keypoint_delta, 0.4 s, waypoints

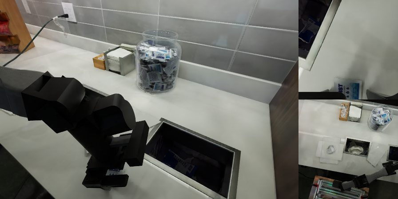R -89 394 193, 39 92 -6, -14 0 -99, 73. Camera 410, 2 60 80, 100 -3 0

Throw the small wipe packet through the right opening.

R502508500490502466500501532
